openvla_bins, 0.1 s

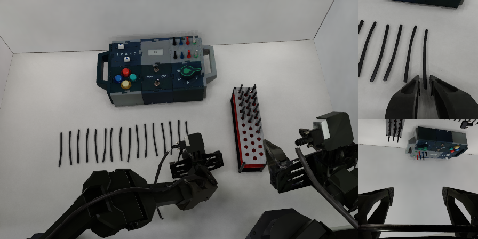R 200 39 582, -28 -44 85, -95 27 -18, 71. L 37 98 965, -15 -37 92, 98 -21 7, 13. Camera 931, -2 -43 -90

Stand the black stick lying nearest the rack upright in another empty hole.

128 128 128 128 128 128 255 128 128 129 128 128 128 51
